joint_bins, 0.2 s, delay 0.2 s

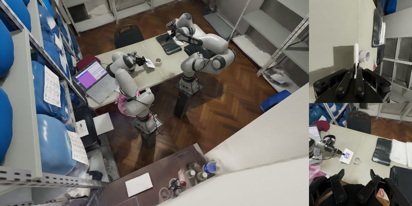R joints -1 -65 -10 -163 -6 126 -7, 344 -373 389, 47 1 -88, 2 -100 -1, 89. L joints -1 50 -36 -100 -49 142 31, 505 -182 82, -23 -78 -57, -15 -55 82, 7. Camera -511 654 1440, 35 -34 -87, -69 -72 0

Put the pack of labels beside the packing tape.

128 128 128 128 128 128 128 255 128 131 128 129 129 129 129 0
